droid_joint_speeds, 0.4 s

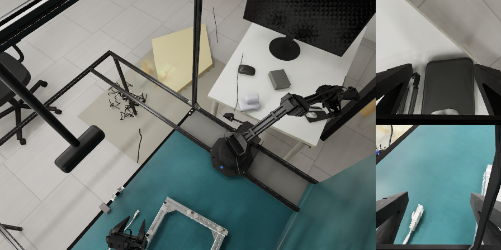R joints 19 10 51 -6 -42 -2, -155 -44 115, -36 87 -33, 91 41 8, 62. L joints 154 50 -35 -6 60 21, 280 1010 33, 19 19 -96, 71 -70 0, 61. Camera 95 -17 1220, -28 37 -89, 80 60 0

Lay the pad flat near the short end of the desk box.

[0.00, 0.00, 0.00, 0.00, 0.00, 0.00, 0.00, 0.01, 0.02, 0.02, -0.02, -0.05, 0.01, 0.01]
